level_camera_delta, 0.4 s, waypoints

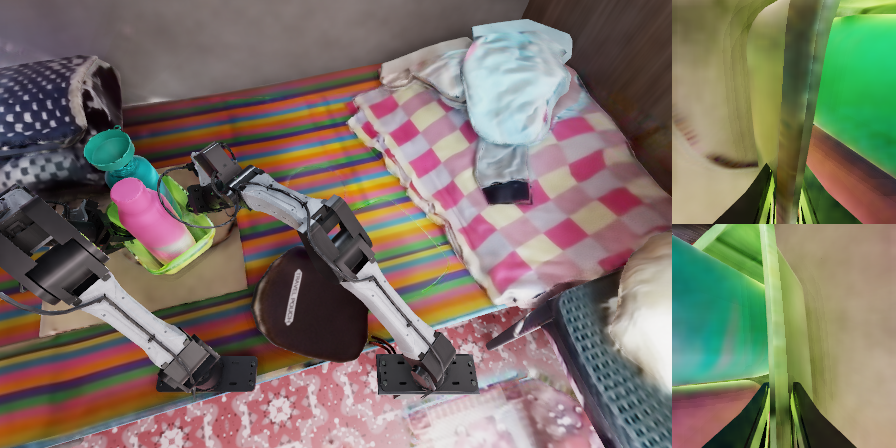R -337 764 492, -76 64 11, 58 59 56, 15. L -471 770 404, 50 80 34, 58 -60 55, 15. Camera 847, 2 86 50, 100 -2 0

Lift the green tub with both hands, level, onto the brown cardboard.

R499517500495502500485 L503513497501500496485
